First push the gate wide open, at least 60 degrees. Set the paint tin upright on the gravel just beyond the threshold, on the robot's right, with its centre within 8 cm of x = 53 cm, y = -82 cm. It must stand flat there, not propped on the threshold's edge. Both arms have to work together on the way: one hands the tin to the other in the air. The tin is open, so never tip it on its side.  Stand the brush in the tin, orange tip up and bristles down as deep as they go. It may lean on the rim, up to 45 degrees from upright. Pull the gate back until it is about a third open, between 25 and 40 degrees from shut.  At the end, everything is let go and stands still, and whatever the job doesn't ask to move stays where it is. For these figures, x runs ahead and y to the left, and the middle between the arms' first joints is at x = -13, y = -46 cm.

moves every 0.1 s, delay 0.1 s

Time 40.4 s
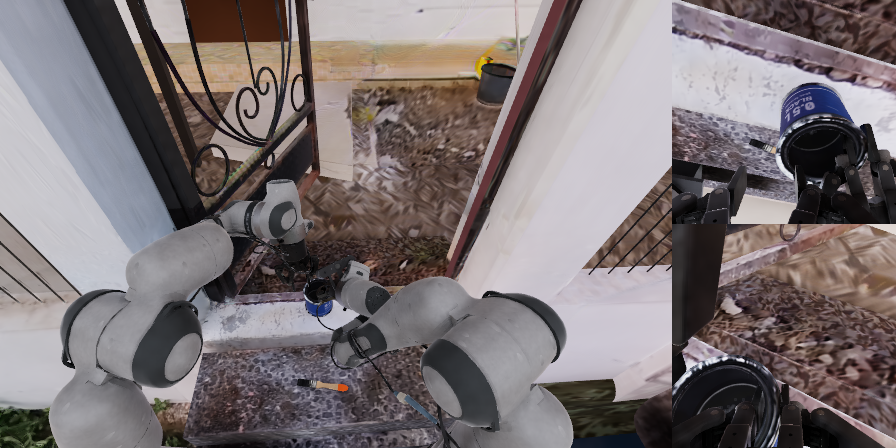C546 R493725399464570561586500551018e556609293 L473712387512594467594499533047e422615301

R532501519500506499490 L455477471512506503500
R538501523500507499490 L453479470514507503500
R541501526499508499490 L453481470515507503500
R543501528499508499490 L453483471516507503500
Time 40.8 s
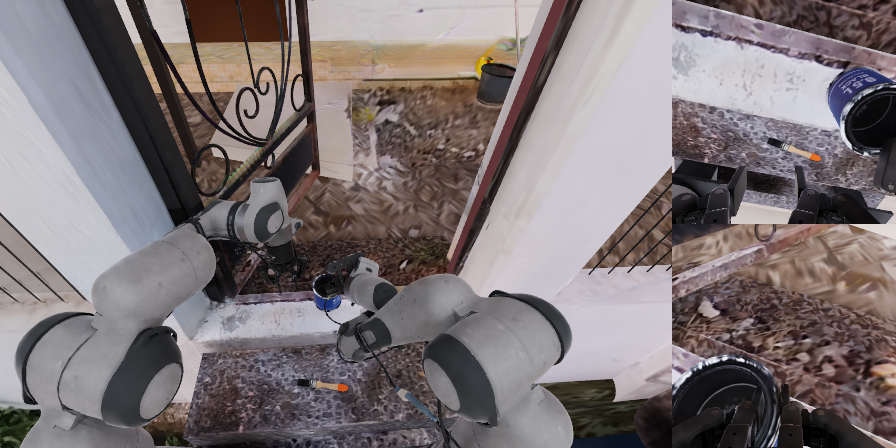C546 R502724404468570564589500545018e558609294 L463704380509596474596499529047e420610287

R544502529499508500490 L453484471516507503500
R543504529499508500490 L454484472516506503500
R531506522498506499490 L464490479513505502500
R530508523498506499490 L464490480513505503500
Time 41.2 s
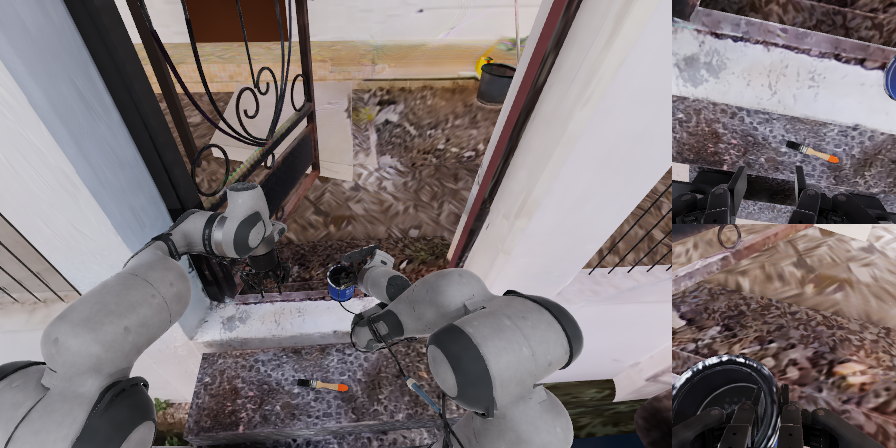C546 R515723412473569567593500538018e560609295 L453698372507598484597498525047e419606269

R530509524498506499490 L463490480513506503500
R537509528498507499490 L459488478514507503500
R530510524498506499490 L466491484512506503500
R532510525498507499490 L464489482513505504500
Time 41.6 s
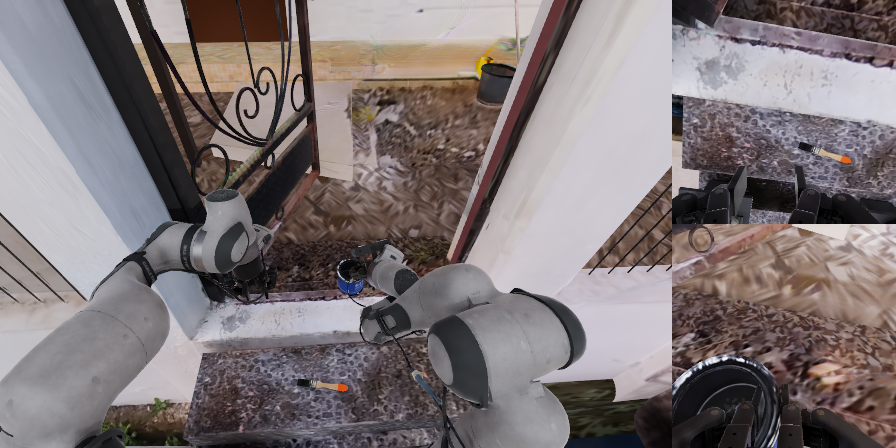C546 R524722417477570568595500532018e561610297 L445694366506600492598496522047e418607254

R533510526498507499490 L462488481514506504500
R537509529498508499490 L458487479515506505500
R530509524498506499490 L465490484512505504500
R532509525498506499490 L464489482513505505500
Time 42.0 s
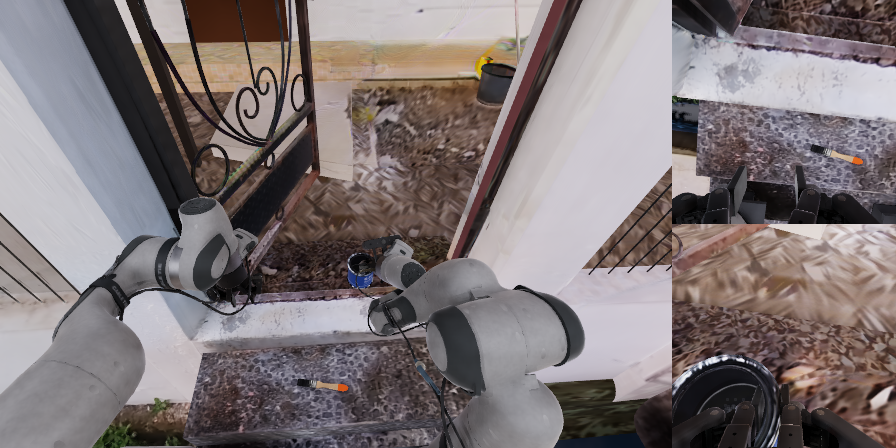C546 R534722424482570569597500525018e562610300 L437689360504600501598496518047e417610241

R534510526498506499490 L462489482513506505500
R539510529498507499490 L458487480514506505500
R530510523498506499490 L465491485512505505500
R529511524498506500490 L465489483513505505500
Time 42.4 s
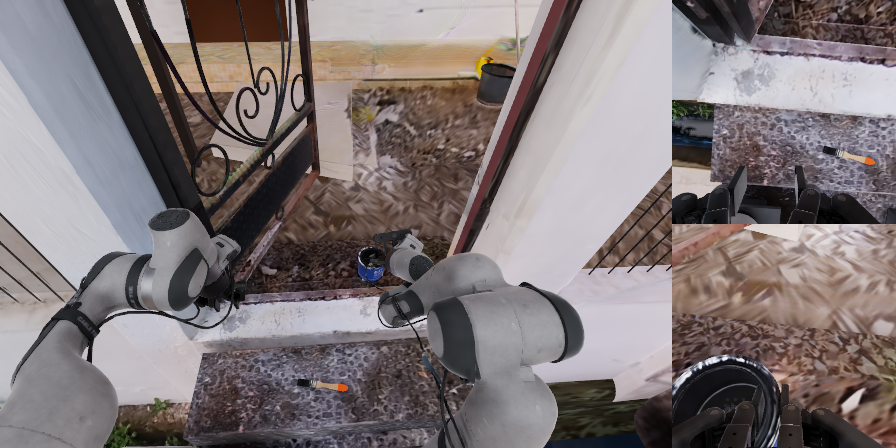C546 R544722430487570571598500518018e563612303 L428685354503600509599496515047e416615228

R529511525498506500490 L463489482513505505500
R535511529498507500490 L458486480514506506500
R528511524498506500490 L466490485512504505500
R530511525498506500490 L468491484511504505500
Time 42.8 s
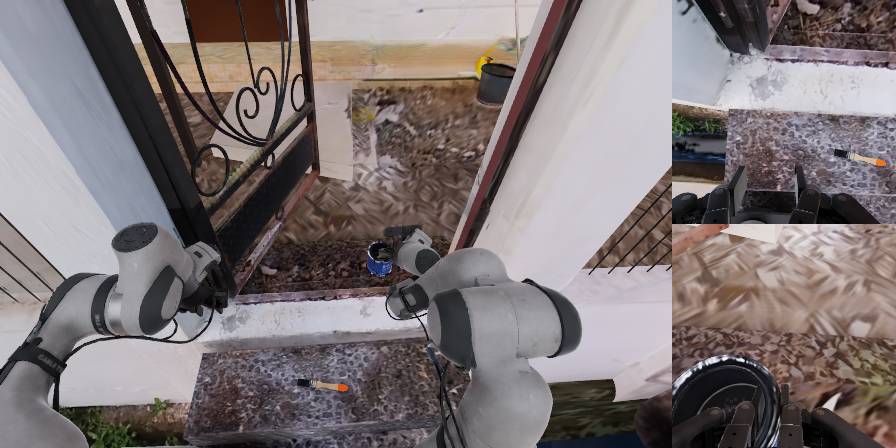C546 R554722436492570571599500512018e565613307 L420680348502598518599496511047e416622216

R531512526498507500490 L468491483510504505500
R536512529498507500490 L465490482511505506500
R528512524498506500490 L471493486508504505500
R529514525498506500490 L479497490506503505500
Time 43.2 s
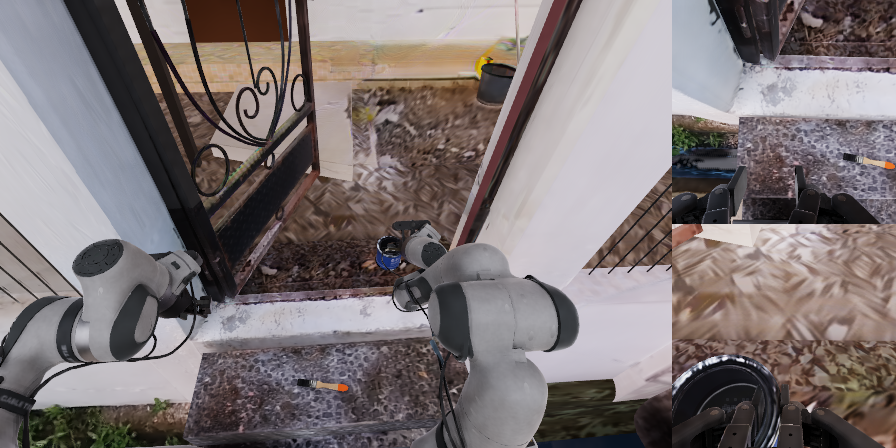C546 R563722442497570572600500505018e566615310 L413677344502596527600496508047e415630207

R531517526498506500490 L487501494503502505500
R531518526498506501490 L489503497502501505500
R529529525498506501490 L490504499501501505500
R525539522498505501490 L490503499501501505500
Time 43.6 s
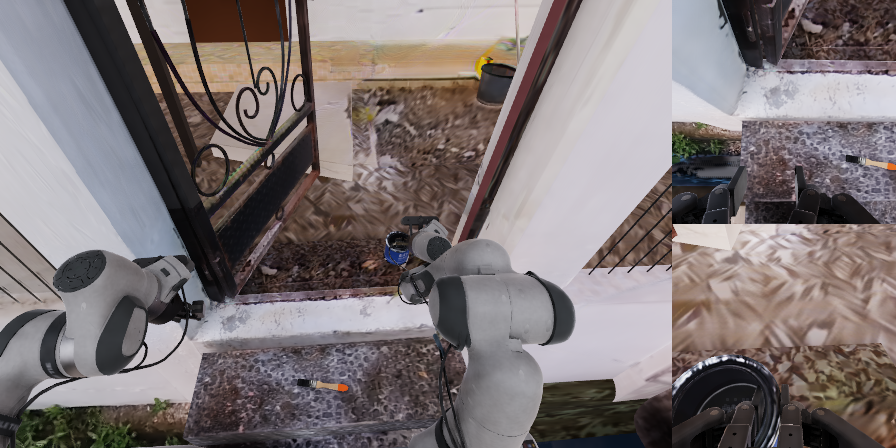C546 R572723448501570572600499499018e568617315 L411676342502595530600496506047e415634203

R515549517498503501490 L492502500501501504500
R507553513 L495501501501500503500
R503548511 L497500501
R501541510 L499499502
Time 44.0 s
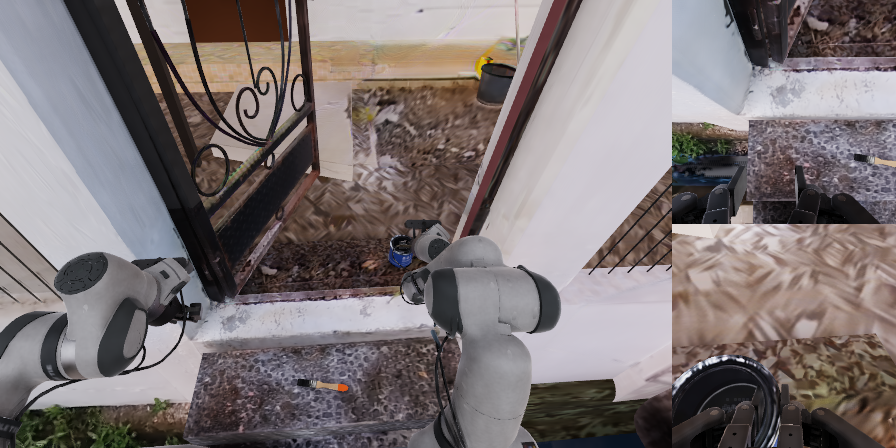C546 R577733451503571570600499496018e569622322 L409677341499596530600499506047e416634203

R500532509 L500499502
R501526508 L500499502
R501519507 L501500502
R502514506
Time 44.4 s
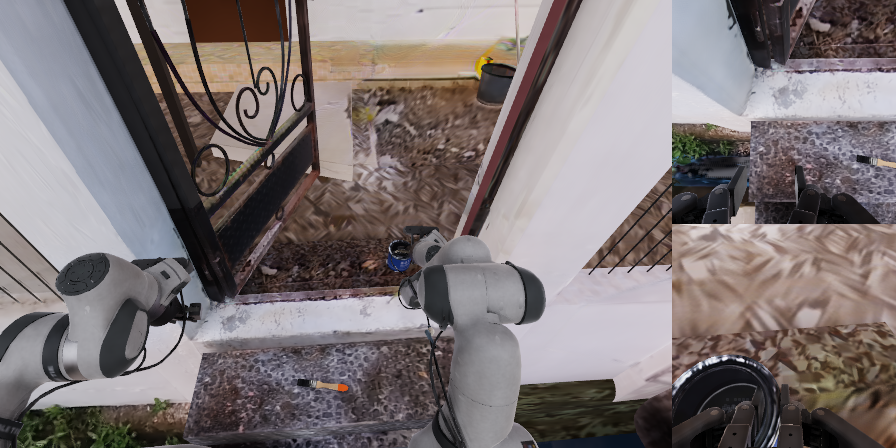C546 R577741452503572570600500496018e567626328 L409676342498595530600500506047e417635203

R502511506501501499528
R502509505501501499528
R501509505501500500528
R501511504500500500519
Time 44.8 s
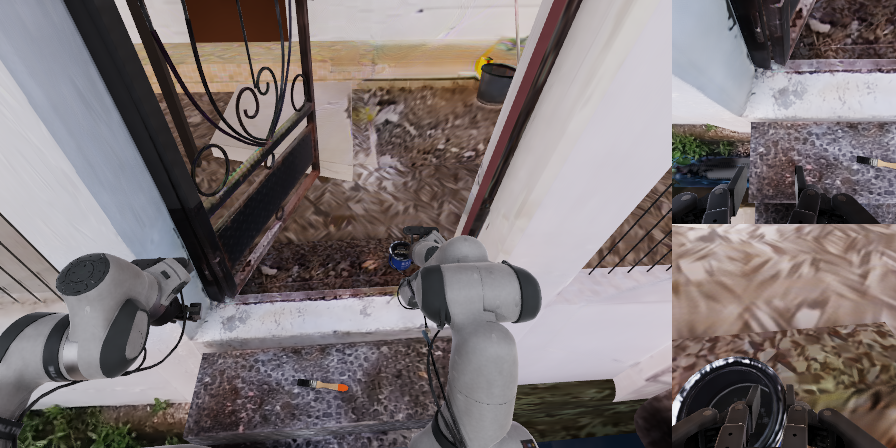C546 R577741453504571570600500495032e567627329 L409676342498595531600500506047e417635203

R501513502500500499510
R501512501
R500509500
R500504500
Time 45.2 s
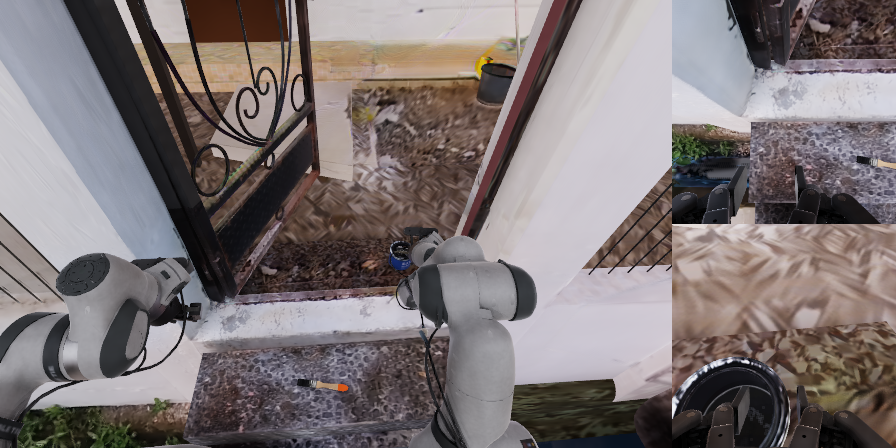C546 R577743453504571571600500494046e566629330 L409676342498595531600500506047e417635203

hold
R501497500
R501497499
R500498498
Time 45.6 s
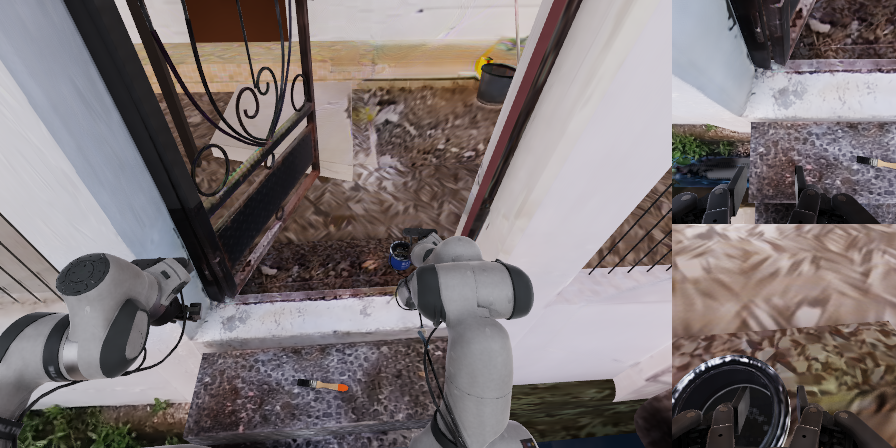C546 R577744454504570571600500495046e566629331 L409676342498595531600500506047e417635203

R499487491
R499476483
R498463477
R498458472
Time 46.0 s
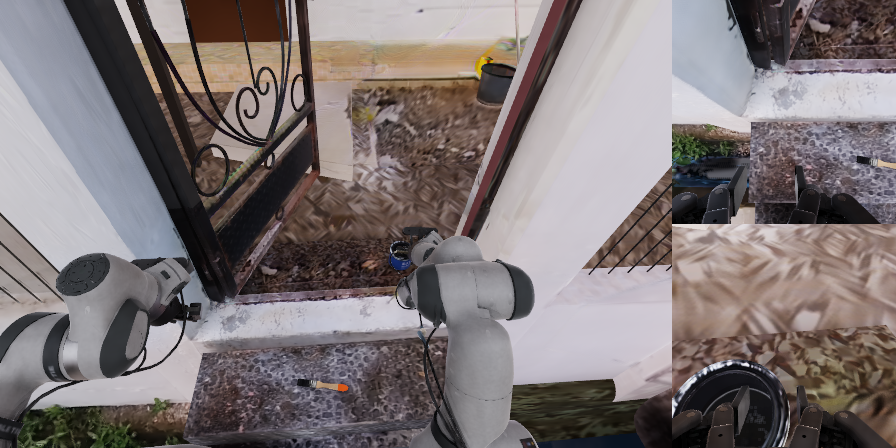C546 R577741454504569572600499495046e566628329 L409676342498595531600500506047e417635203

R498459469
R498469470496500501500
R498475472496500501500
R497481475496500500500
